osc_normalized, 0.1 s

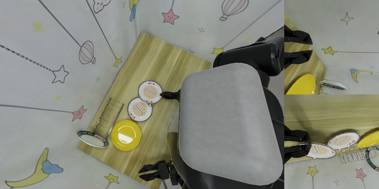R 154 -151 47, 85 24 -46, 50 -13 86, 5. L 82 344 91, 75 63 -19, 64 -77 1, 17. Camera 216 43 862, 7 -17 -98, -91 -42 0

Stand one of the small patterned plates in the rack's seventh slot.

[0.016, 0.109, 0.037, 0.146, -0.027, 0.008, 1.00, 0.000, 0.000, 0.000, 0.000, 0.000, 0.000, 0.60]
